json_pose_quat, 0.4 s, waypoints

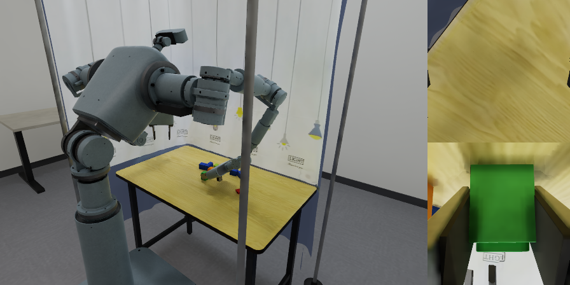R 402 7 27, 0 84 -54, -100 -2 -2, 31. L 448 423 145, -1 1 -100, 68 -74 -1, 88. Camera -547 -847 686, 72 60 -34, 64 -77 0
{"right": {"position": [0.402, 0.007, 0.027], "rotation": [0.341, -0.629, 0.612, 0.336], "gripper": 0.031}, "left": {"position": [0.448, 0.423, 0.145], "rotation": [0.006, -0.932, -0.362, 0.000], "gripper": 0.088}}

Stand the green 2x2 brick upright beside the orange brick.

{"right": {"position": [0.403, 0.013, 0.026], "rotation": [0.342, -0.628, 0.612, 0.337], "gripper": 0.024}, "left": {"position": [0.449, 0.421, 0.145], "rotation": [0.006, -0.932, -0.361, 0.000], "gripper": 0.087}}
